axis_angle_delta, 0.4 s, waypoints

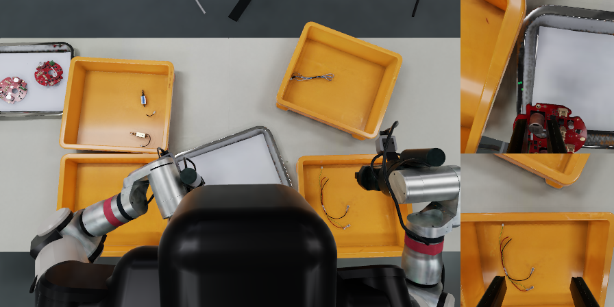R 228 -398 170, 15 -3 -99, -1 -100 3, 65. L 192 124 106, 0 0 -100, 48 -88 0, 16. Camera 163 -9 998, 15 0 -99, -1 -100 0

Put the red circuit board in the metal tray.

left position: -0.6 -4.7 -6.1; rotation: 0.01 0.00 1.00 10.9; gripper: 0.0
